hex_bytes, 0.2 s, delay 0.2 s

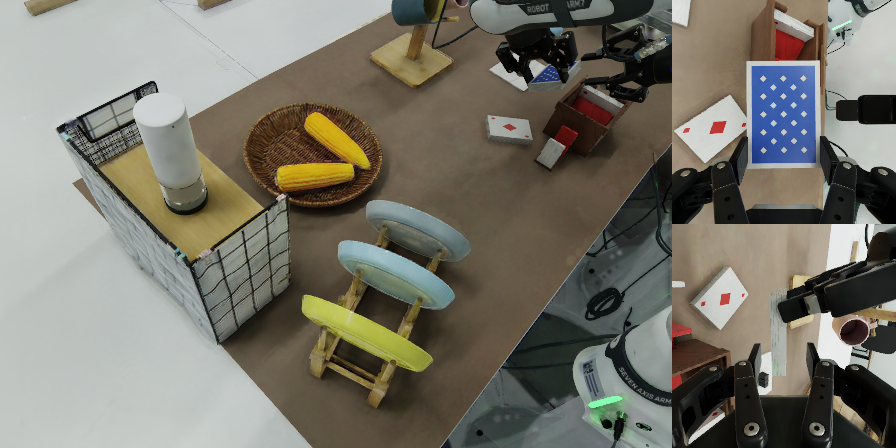R 526 526 751, -61 58 54, -43 -82 38, 46. L 461 563 762, 63 77 -10, 61 -57 -54, 66. Camera 732, 6 82 57, 100 -7 0

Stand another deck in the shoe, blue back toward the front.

8008008008008008007C0800800800800800800B53
